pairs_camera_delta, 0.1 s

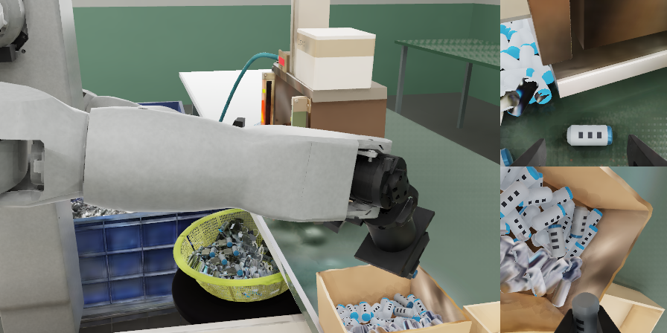R 226 147 714, 39 64 66, 58 -73 37, 13. L 9 -6 1403, 88 47 3, -16 34 -93, 49. Camera 527, 0 -93 -35

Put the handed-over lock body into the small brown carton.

R: position x=-6 y=+15 z=+7 rotation rx=-0.4 ry=-0.9 rz=+1.8 grip=-13 | L: position x=+0 y=+0 z=+0 grip=+2
